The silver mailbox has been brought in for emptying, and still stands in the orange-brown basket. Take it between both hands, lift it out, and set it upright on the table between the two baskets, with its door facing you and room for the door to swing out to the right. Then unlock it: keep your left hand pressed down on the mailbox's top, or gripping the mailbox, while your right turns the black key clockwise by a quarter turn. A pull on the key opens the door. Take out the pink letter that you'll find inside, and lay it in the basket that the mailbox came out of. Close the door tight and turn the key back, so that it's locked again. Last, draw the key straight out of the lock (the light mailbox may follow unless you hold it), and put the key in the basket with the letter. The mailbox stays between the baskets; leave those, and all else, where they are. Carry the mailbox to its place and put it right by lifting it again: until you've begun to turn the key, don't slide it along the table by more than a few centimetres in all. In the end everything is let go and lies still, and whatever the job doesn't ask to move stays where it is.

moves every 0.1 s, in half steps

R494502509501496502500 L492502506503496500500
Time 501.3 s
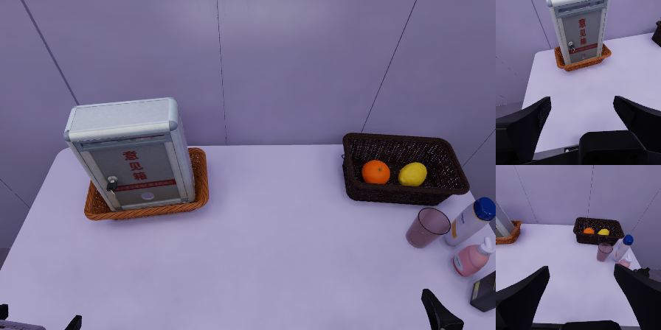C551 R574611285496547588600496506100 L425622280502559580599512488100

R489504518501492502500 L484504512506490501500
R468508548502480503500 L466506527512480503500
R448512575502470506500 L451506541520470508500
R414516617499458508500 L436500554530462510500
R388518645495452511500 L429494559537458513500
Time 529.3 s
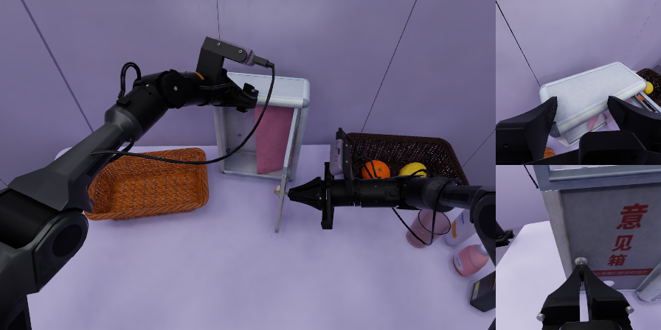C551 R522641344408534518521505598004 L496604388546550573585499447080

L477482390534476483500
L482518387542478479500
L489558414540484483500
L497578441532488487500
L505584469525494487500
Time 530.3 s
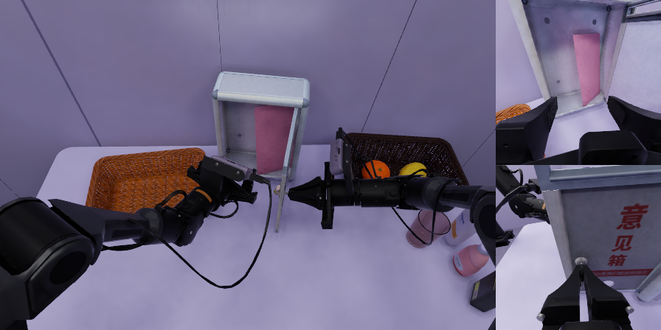C551 R522640344408534518521505598004 L495643366542529586590501456080

L511506505510502493500
L506486505510502493500
L505478506508500494500
L504478505508500494500
L502480506508500497500
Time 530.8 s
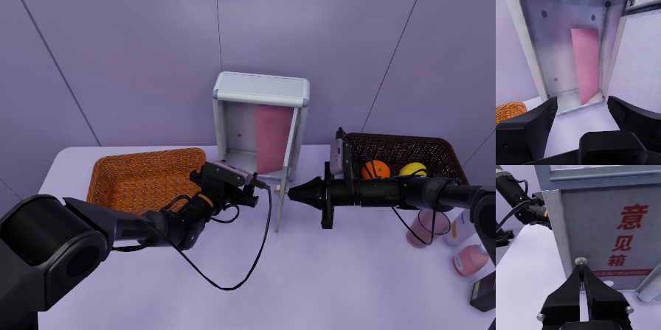C551 R522640344408534518521505598004 L496645366543527586589500455080

L502478506508500497500
L502482506506500498500
L501486504
L501488504
L501488504
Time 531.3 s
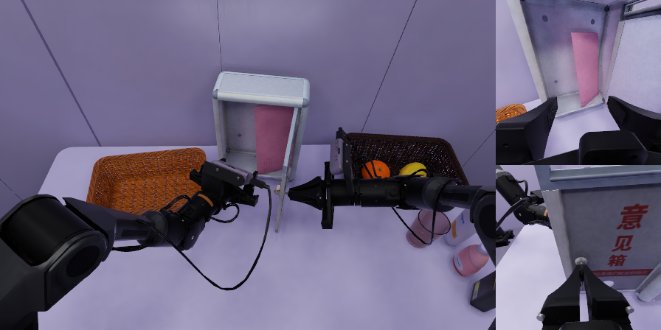C551 R522640344408534518521505598004 L496644366544525587589500455080

L502490503
L501492502
L500494503
L498496501
L500496500
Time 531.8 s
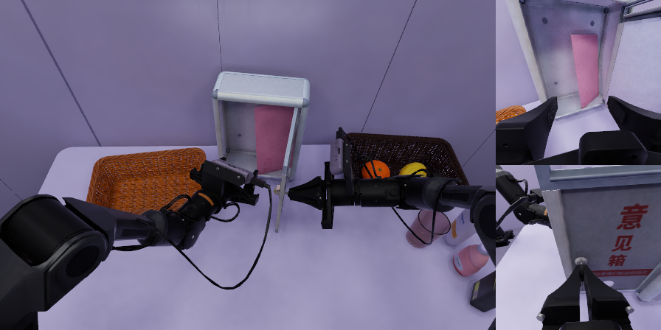C551 R522640344408534518521505598004 L496643367544524587589500455080

hold
hold
hold
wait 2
L504504509499500496476
L510506520499500491476
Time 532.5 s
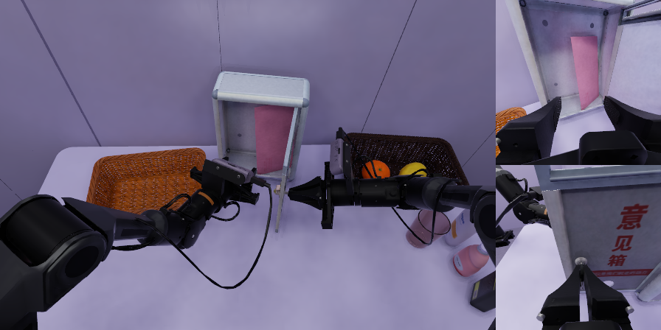C551 R522640344408534518521505598004 L497642367544523587589500455063

L519514543494502482488
L525528558491502474500
L529538568488502469500
L532540571488504469500
L535536566490504475500
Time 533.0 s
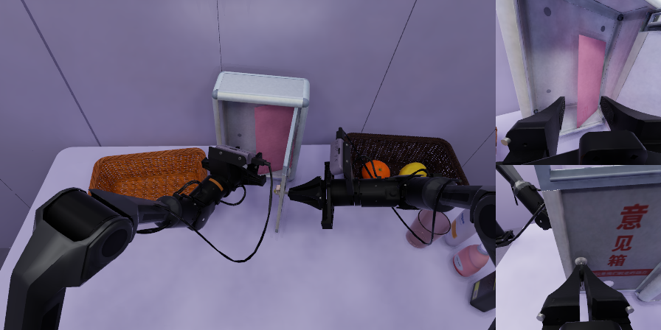C551 R522640344408534518521505598004 L503645380549516586587482454057

L538530556490502483500
L538528546491502491500
L535526539492500499500
L534524530493500500500
L532524524492500503500
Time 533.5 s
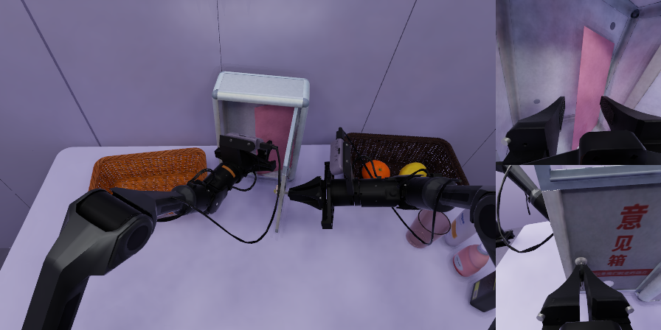C551 R522640344408534518521505598004 L510646390550514585585477454057

L526524516494502502500
L518526511494500502500
L511526505494500502500
L507524500494500502500
L506522498494500502500
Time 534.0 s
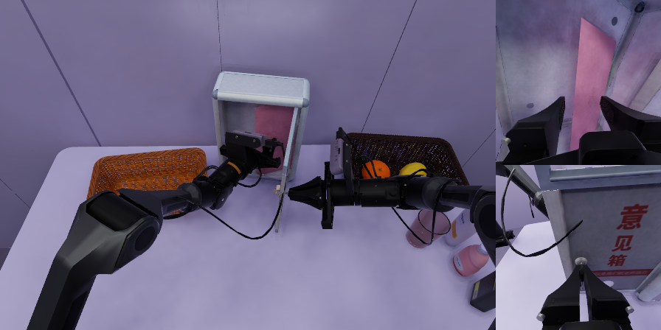C551 R522640344408534518521505598004 L512646393550515585585477453057

L505522496494500502500
L505522496494500502500
L505522496494500502500
L503518498
L502512499
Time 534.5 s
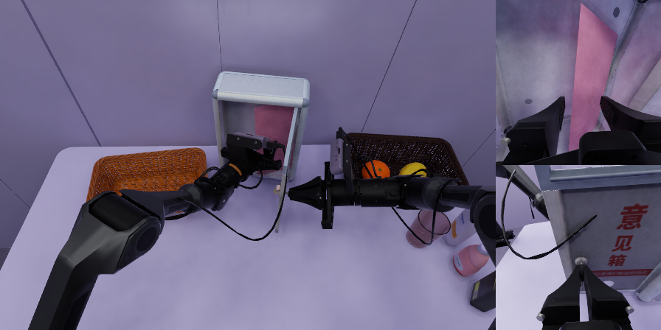C551 R522640344408534518521505598004 L513649392551517585586477454057

hold
hold
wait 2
L502500499501504502495
L503500498502506503495
L509500491507518510491
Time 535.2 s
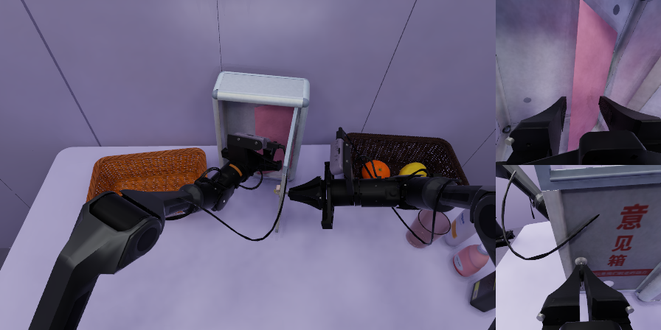C551 R522640344408534518521505598004 L513649392552517584585477452051

L513502488512528516491
L517504485516534518491
L515504487517536520491
L513502488516532515491
L511498487514528512491
